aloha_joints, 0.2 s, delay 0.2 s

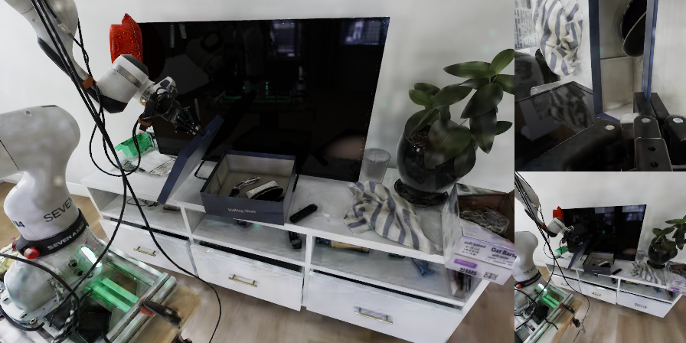R joints 78 17 -63 -138 -52 130 50, 488 -35 297, 16 -77 -62, -5 62 -78, 3. Camera -148 -642 714, 70 43 -57, 49 -87 -6
[1.365, 0.305, -1.098, -2.413, -0.909, 2.267, 0.879, 0.03]

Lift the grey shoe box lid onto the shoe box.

[1.474, 0.550, -1.031, -2.321, -0.955, 2.012, 1.011, 0.00]
